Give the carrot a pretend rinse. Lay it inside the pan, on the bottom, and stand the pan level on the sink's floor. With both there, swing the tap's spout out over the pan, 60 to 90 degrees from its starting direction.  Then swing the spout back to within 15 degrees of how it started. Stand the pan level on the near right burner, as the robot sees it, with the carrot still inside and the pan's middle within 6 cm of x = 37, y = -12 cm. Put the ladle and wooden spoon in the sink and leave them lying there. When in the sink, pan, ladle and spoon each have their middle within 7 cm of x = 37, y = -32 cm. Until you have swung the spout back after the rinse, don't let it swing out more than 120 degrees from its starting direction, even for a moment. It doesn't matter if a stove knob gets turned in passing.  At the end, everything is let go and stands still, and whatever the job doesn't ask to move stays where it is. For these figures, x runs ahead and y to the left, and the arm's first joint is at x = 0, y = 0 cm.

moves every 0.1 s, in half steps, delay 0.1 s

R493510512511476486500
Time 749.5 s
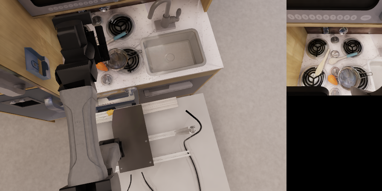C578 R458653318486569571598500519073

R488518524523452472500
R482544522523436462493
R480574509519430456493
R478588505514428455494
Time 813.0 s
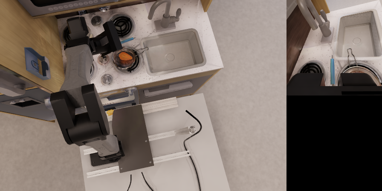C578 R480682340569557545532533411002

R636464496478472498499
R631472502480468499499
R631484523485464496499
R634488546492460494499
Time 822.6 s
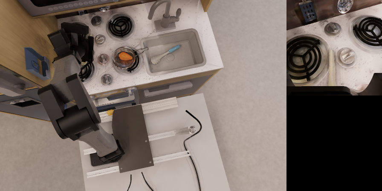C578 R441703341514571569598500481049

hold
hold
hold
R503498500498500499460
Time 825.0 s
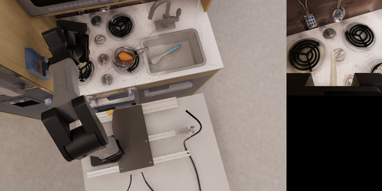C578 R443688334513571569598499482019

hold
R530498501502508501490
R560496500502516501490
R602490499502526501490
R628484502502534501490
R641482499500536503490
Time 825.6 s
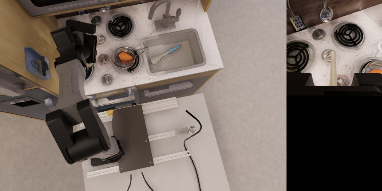C578 R454688333520571567596499473019

R639484495499536502490
R637490491496534502490
R633492490495532503490
R630496493495532503490
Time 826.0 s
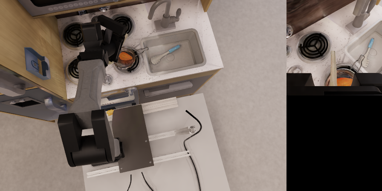C578 R479685333535571561587500450019

R629492501497530503490
R628494515500530503490
R631500530503530503490
R629524542503532503490
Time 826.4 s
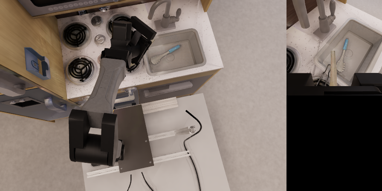C578 R502684330547572551573500432019

R628544546500532503490
R619562557503534503490
R617568568510536500490
R612574577515534497490
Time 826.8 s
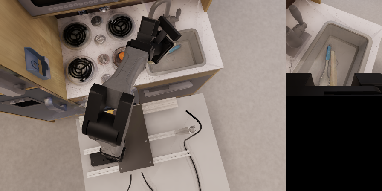C578 R521693332554575537559498419019

R613578580518534494490
R587584564515526494490
R563588549512518495490
R534576534509510495490
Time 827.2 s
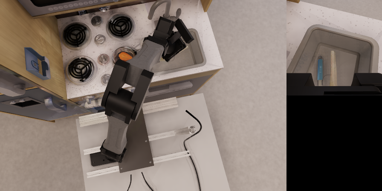C578 R534708338558576529546499411019

R524564530509506495490
R519548524507504495490
R516542516504504495490
R512538510
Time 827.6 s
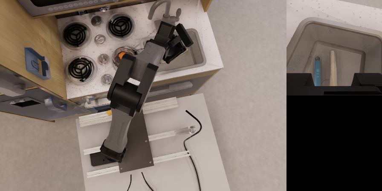C578 R536716340559575529544500410019

R511534509
R511532509
R509530508
R509530508
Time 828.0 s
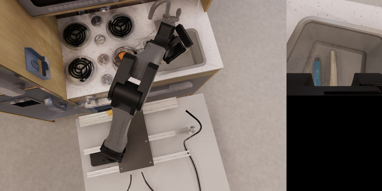C578 R536717340559575529544500410019

R508532506
R508532506
R508532506
R507526504500502500514
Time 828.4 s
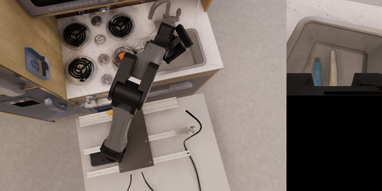C578 R536718340560575528543500410019

R506510505501500498514
R506498508504500498514
R505498504
hold
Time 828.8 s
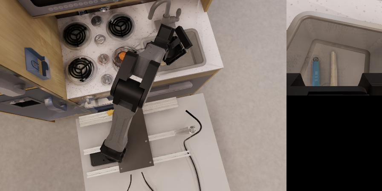C578 R537721341560574529543500410032

hold
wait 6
R498466499
R497432497
R489404491501486498506
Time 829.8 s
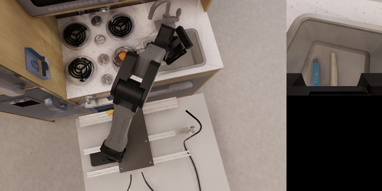C578 R537721341560574528543500410032

R482374490507472495506
R473366488512452492513
R461382481512438489509
R457406480512428489515
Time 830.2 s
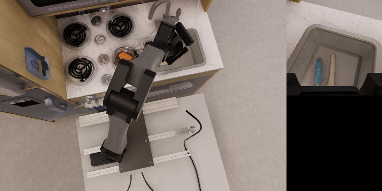C578 R535707337558573536552500415044

R455416486513424487508
R455410491516420487514
R454400499520418485508
R455402501521424484512
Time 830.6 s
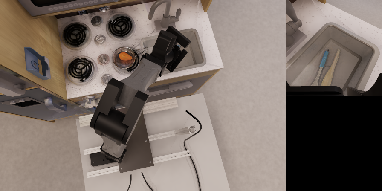C578 R529699331546571554576501435061

R456410500518428484506
R463436503515446489505
R474458507509464492500
R479474506507478495500
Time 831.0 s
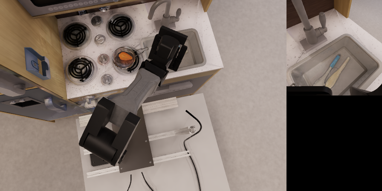C578 R526689330532564570591500458069

R482478503505484497500
R486478501505488497500
R487478503505490497500
R490478502505494497500
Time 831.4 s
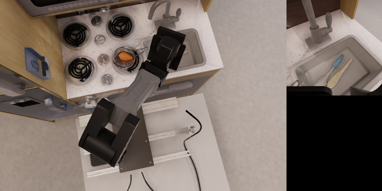C578 R524689330528564572593500464069

R495482503504496498500
R496490502
hold
hold
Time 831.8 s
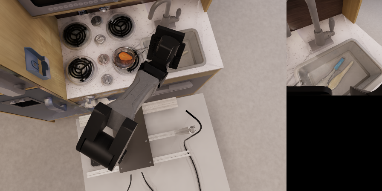C578 R523686331527561574594500466069

hold
hold
hold
hold
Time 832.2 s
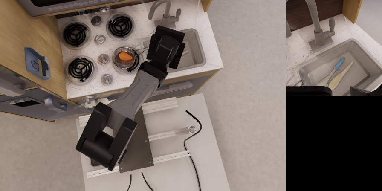C578 R523686331527561574594500466069

hold
hold
hold
hold
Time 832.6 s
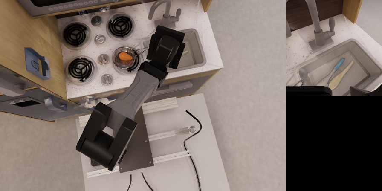C578 R523686331527561574594500466069

hold
hold
hold
hold
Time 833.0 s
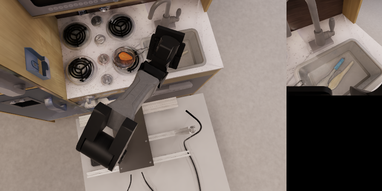C578 R523686331527561574594500466069

done
